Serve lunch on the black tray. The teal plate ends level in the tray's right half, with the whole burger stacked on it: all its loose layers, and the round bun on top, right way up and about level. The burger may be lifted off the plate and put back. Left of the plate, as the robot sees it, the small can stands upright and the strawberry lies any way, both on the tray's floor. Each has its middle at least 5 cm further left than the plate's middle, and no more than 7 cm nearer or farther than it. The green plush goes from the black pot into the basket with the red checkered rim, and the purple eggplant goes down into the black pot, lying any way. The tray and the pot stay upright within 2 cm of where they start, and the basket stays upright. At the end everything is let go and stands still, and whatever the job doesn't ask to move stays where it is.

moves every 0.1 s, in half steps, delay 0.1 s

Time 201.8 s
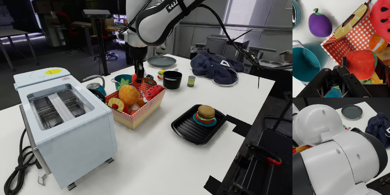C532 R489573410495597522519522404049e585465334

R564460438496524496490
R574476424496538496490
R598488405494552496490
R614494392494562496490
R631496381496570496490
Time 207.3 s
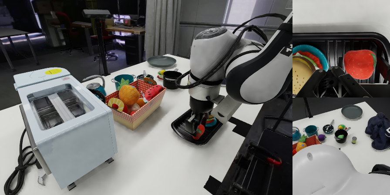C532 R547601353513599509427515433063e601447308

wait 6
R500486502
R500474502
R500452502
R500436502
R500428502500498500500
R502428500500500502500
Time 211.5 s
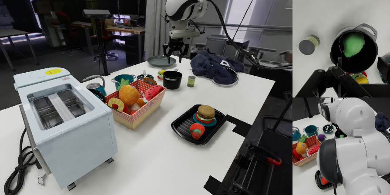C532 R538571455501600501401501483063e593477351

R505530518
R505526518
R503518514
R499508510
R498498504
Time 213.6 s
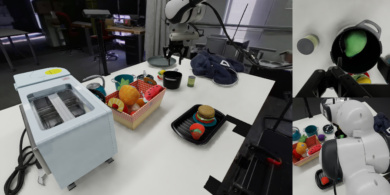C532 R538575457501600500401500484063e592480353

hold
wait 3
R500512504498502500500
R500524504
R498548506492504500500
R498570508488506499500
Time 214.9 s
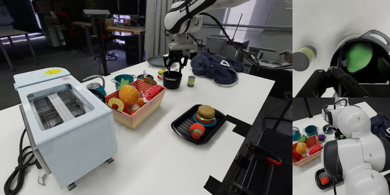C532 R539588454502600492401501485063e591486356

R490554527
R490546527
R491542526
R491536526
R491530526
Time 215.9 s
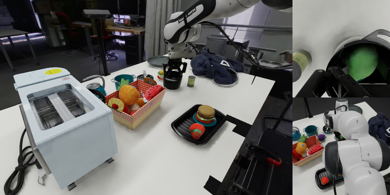C532 R539598454501600492401500486063e590491358

R491512522504502500460
R493508520504502500460
R493504514502502500460
R496502508502502500460
R498500502500500500460
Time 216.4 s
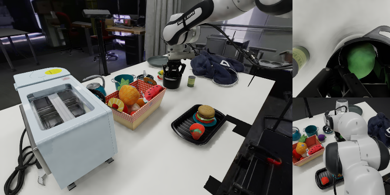C532 R538599457501600494401500487047e590493359

R500500498500500500460
R502500496
R502500496
R502500496
R502500496
R502500496
R502500496
R502500496
R502500496
R502500496
R502500496
R502500496
R502500496
R502500496
R502498496
R502498496
R502498496
R502498496
R502498496
R502498496
R502498496
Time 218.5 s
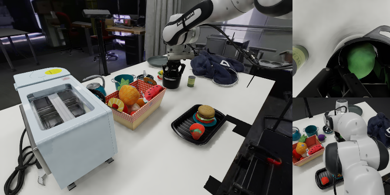C532 R538599457501600494401500487047e589494360

hold
hold
hold
hold
hold
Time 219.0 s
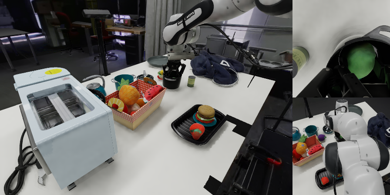C532 R538599457501600494401500487046e589493359

R500484502
R500472502
R500442502
R500416500
R502396496500492498490
R502386494500484498490
R500376492500460496490
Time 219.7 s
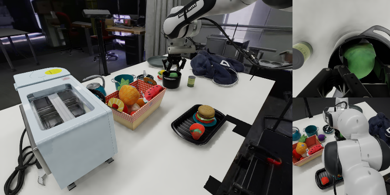C532 R538589458500600495401500486046e590489357

R499370490502440494490
R489376481504424492490
R481384475507418490490
R468406458507414490490
R459426444507414488490
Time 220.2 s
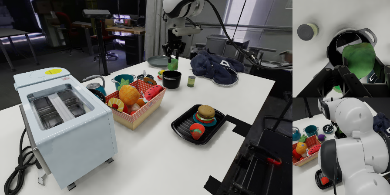C532 R535568455502600499413502451046e591479352

R442452423509412488490
R431468408509410488490
R420480399511410491490
R418488395513408491490
R418490397513408491490
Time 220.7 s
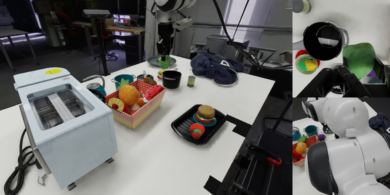C532 R521561440505600504450506414046e590470344

R418488397515408491490
R419486405514414493490
R423486411512416493490
R430484424512424495490
R438484434512432495490
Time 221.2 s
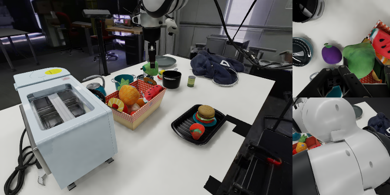C532 R504562419505599512501512401046e588464335

R447484451512442497490
R452484459510448497490
R461484474510458499490
R467484484508466498490
R474484495508476500490
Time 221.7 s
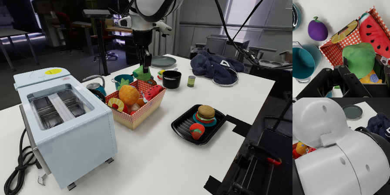C532 R495562407502599515533514406046e588461330

R480482503508482500490
R485482509508488500490
R487482513506492500490
R489482515506494500490
R489482515506494500490
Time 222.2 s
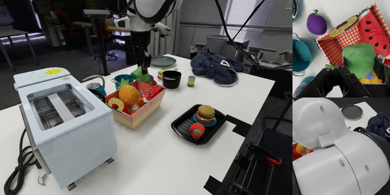C532 R494562405501599516539514409046e587461330

R489482515506494500490
R489482513506494502490
R489486509
R492492508
R494498506
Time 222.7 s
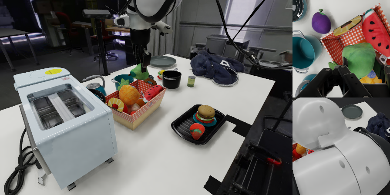C532 R493560406501598519541517411046e588460329

R496500506
R498502504
R498504502
R498506502
R498506502
R498506502
R498504502
R498504502
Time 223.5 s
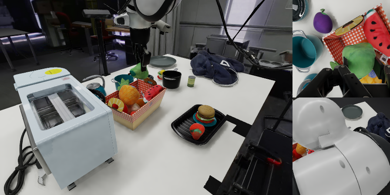C532 R493559406500598519542518411046e588460329

hold
hold
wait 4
R500510502
R500522504
R500542508
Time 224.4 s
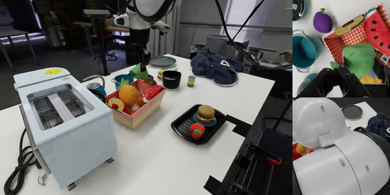C532 R492560407500598519542517411046e587461330

R499560512
R501570516
R501576516
R503576516
R501574516
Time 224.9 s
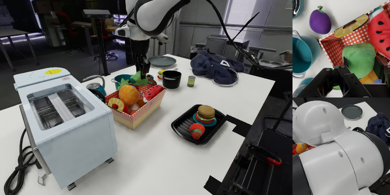C532 R492571409500598518543516411046e585465334

R501572514
R499570514502506498490
R495566514502506498490
R489560515502506500490
R483554517504506500490
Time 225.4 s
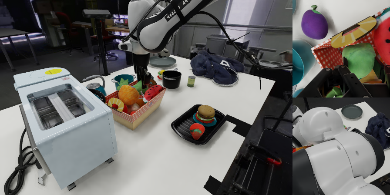C532 R493584411500599517544515411046e583470339

R481548519504506500490
R481542519504506500490
R481534517504506500490
R483526515504506498490
R485520513504506498490
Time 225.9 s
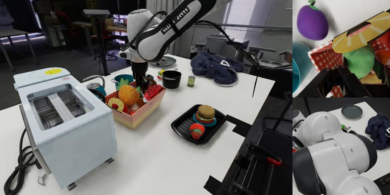C532 R491592413500599517543515411046e580476342

R489512509504506498490
R494506506504506498490
R496502504504506498490
R498500504504506498490
R498500504504506498490
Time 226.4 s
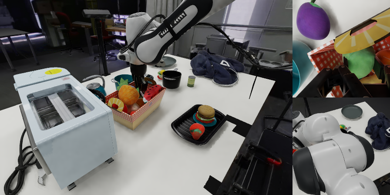C532 R490594414500599517543515411046e578478343

R498500504504506498490
hold
hold
hold
hold
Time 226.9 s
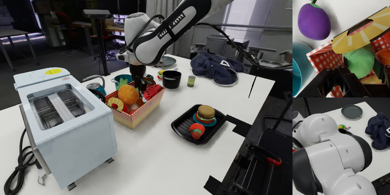C532 R489594415501598519541517410046e577478343

hold
hold
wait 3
R502500500500498500517
R502500500500498500517
R500500500500500500517
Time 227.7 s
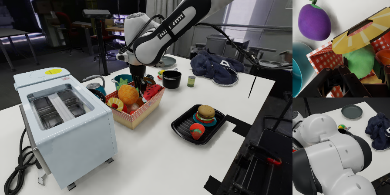C532 R489595415501598519541517410046e577478342

R500500500500500500517
R500500498500500500509
hold
hold
hold
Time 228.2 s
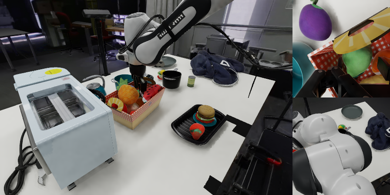C532 R489594415501598519541517410063e577478342

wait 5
R502488496
R502478494
R503450488
R503422482498498500500
R505398476
R510384473
R514390473
R519402477494498500500
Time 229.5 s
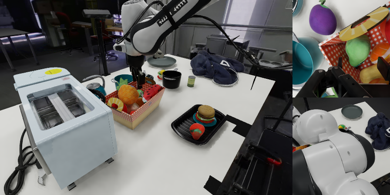C532 R487582414501598521541519411062e579473340

R525426489494488502512
R530446502496480504512
R537472526498466506510
R544488545500456508500
R544500565501448512500
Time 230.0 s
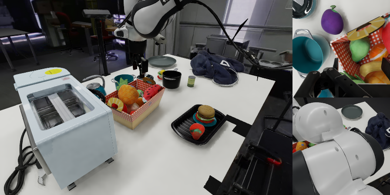C532 R490571417498598521548520415074e584469338

R546508575503444514500
R540510572503444514500
R530512566503448514500
R517512551501456514500
R508510541499462512500
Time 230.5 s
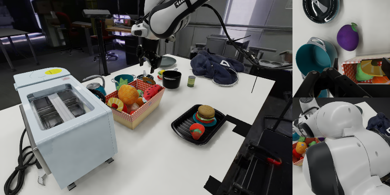C532 R499572432486597522571525434075e591469343

R501506526499472512500
R493500518499478510500
R487496509500486508500
R486494505500490508500
R484494503498492508500
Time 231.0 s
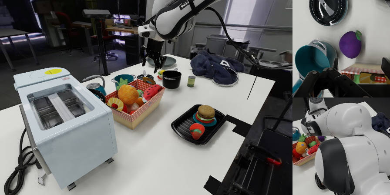C532 R501574437481596521578528444075e595471347

R486494501498494506500
R488496503498496506500
R490496503498496506500
R492496504498496506500
R494498504
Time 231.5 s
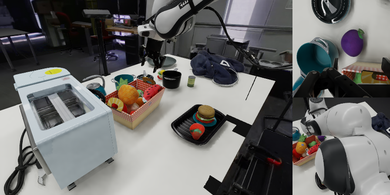C532 R500573437479596520579529445075e595472347

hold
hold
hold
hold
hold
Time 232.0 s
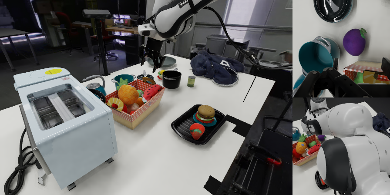C532 R499573437477595519579530446075e595472348

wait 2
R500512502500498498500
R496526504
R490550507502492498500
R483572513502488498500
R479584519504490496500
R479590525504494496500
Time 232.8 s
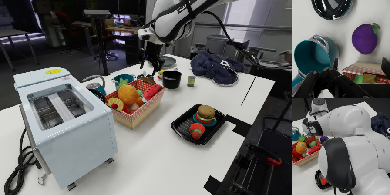C532 R498579437476596517580529448075e594475350

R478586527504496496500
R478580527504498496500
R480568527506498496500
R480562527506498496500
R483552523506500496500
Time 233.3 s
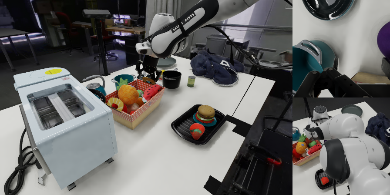C532 R495594439476596516581529450075e590485355

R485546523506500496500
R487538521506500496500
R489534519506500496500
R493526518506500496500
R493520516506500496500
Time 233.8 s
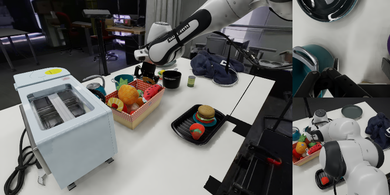C532 R493602441475596516581529450075e587492358

R495512512506500494500
R497508510506500494500
R499504510506500494500
R502504508504500494500
R502504508504500494460
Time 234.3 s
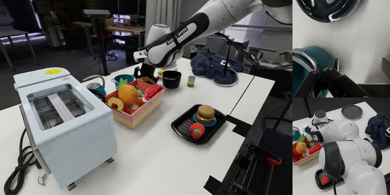C532 R492604442475596516581530450075e586494358

R504504508504500494460
R502504506504500496460
R502502502502502496460
R502500500500502498460
R502498500500502500460
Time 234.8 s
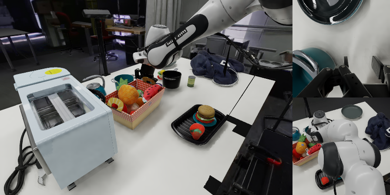C532 R492604443477596518582529451041e585494358

R502498500500502500464
R502500500500500500472
R502500498498500500481
R502500498498500500490
hold
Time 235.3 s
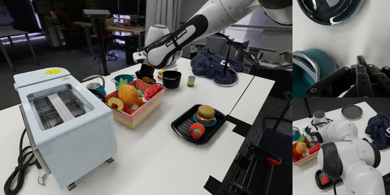C532 R492604443477596519582529451000e585494358

hold
hold
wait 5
R498498498
R496498498
R498498498
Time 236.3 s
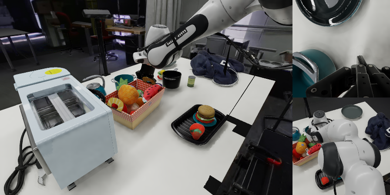C532 R493604443478596518582529450000e585494358

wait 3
R502490496
R504480494
R508470494
R512462493
R519448491498500494540
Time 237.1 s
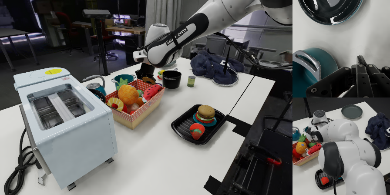C532 R492603443476596518581529450000e586494358

R523440485495498488540
R531428482491498483540
R537416482487496479540
R551424485485496477540
R563434490485494477540
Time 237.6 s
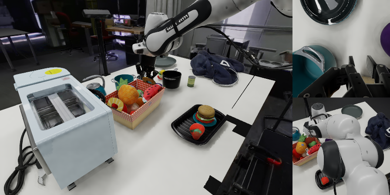C532 R496593441484598512583520448032e587489356

R573456492485494479539
R578476494485496481530
R572488494487496483522
R562494496491496485513
R546494497495496490505
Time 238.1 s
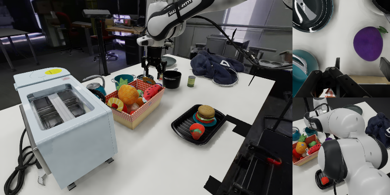C532 R508587440496600502585504448072e589486355

R534494496496496492500
R524492497
R516490499
R512488501
R510488501
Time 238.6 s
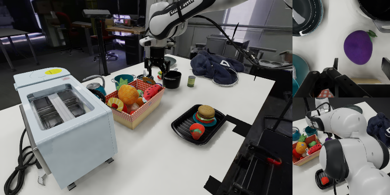C532 R512587440499600499586500448075e590486356

R510490501
R510490501
R510490501
R508492498
R506496498
R502500496
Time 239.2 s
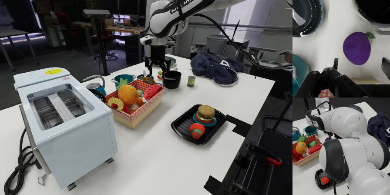C532 R513586441500600500586500449075e590485355

R502504494
R500504494
R502504496
hold
hold
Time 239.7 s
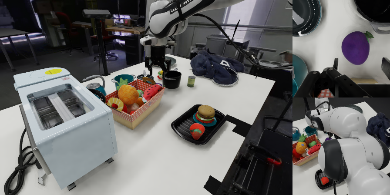C532 R513586440501600499586499450075e589485355

hold
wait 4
R498514502
R498526502
R498546502
R498562504
